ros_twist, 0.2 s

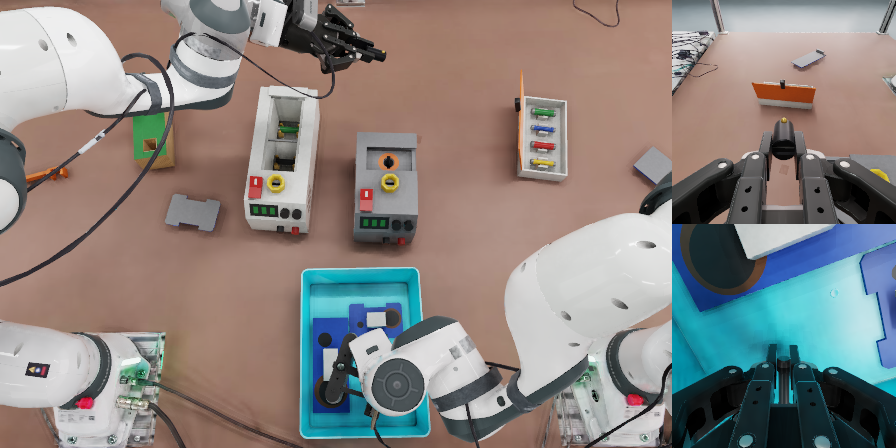R -32 -46 35, 2 0 -100, 94 -33 2, 12. L 545 -22 325, -1 -89 -45, -100 1 0, 20. Camera -38 27 1054, 32 1 -95, -1 -100 -1

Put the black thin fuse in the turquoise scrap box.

right_twist: {linear: {x: -0.001, y: -0.002, z: -0.009}, angular: {x: 0.00, y: 0.00, z: 0.00}}
right_gripper: {position: 0.000}
left_twist: {linear: {x: 0.000, y: 0.000, z: 0.000}, angular: {x: 0.00, y: 0.00, z: 0.00}}
left_gripper: {position: 0.000}
